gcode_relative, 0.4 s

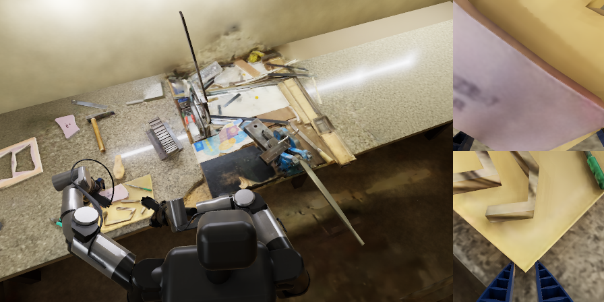R 327 285 20, 33 52 -79, 85 -53 0, 19. L 423 572 21, 8 6 -99, -85 53 -4, 101. Camera -106 -23 1255, 52 -3 -86, -7 -100 -1

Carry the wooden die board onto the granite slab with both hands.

T1 G91 G1 X-6.5 Y-7.8 Z28.1 A0.0 B0.0 C0.0 S17.0
T2 G91 G1 X2.3 Y2.9 Z28.4 A0.0 B0.0 C0.0 S100.6
